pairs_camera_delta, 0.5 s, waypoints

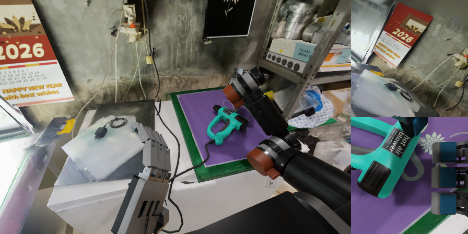R 327 -103 805, -20 89 41, -83 7 -55, 17, tips -98 -68 134, -90 -98 127, -64 -113 122, -39 -129 119. L -127 159 455, -76 -21 61, 11 -97 -20, 139, tips -106 38 147, -154 200 131, -124 217 129, -92 230 129. Base. Head -20 38. Camera 576, 1 -80 -61

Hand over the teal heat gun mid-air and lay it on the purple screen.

R: position x=-29 y=+63 z=+2 rotation rx=+5.8 ry=-0.7 rz=-5.5 grip=+78 thumb thumb_x=-2 thumb_y=+20 thumb_z=+11 index index_x=-41 index_y=-60 index_z=+18 middle middle_x=-40 middle_y=-62 middle_z=+20 ring ring_x=-38 ring_y=-64 ring_z=+20 | L: position x=+0 y=+0 z=+0 rotation rx=+0.1 ry=-0.1 rz=-0.1 grip=+3 thumb thumb_x=+0 thumb_y=+0 thumb_z=+0 index index_x=+0 index_y=+0 index_z=+0 middle middle_x=+0 middle_y=-1 middle_z=+0 ring ring_x=+0 ring_y=-1 ring_z=+0 | base forward=+0 left=+0 turn_left=+0.0 | head pan=+0.1 tilt=+0.0
